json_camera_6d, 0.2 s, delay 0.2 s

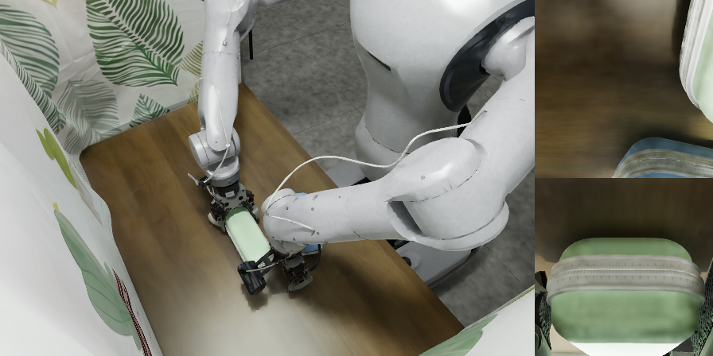R -76 118 964, 17 79 59, 88 -40 28, 83. L 46 219 900, 1 57 82, -48 -71 50, 121. Camera 873, -1 -57 -82
{"right": {"position": [-0.076, 0.118, 0.964], "rotation": [-0.454, -0.472, 0.756, 0.875, -0.395, 0.279], "gripper": 0.083}, "left": {"position": [0.046, 0.219, 0.900], "rotation": [-0.875, 0.406, -0.266, -0.485, -0.714, 0.505], "gripper": 0.121}}

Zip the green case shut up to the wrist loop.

{"right": {"position": [-0.077, 0.117, 0.964], "rotation": [-0.454, -0.472, 0.756, 0.875, -0.395, 0.279], "gripper": 0.060}, "left": {"position": [0.019, 0.181, 0.924], "rotation": [-0.875, 0.403, -0.268, -0.483, -0.718, 0.501], "gripper": 0.121}}
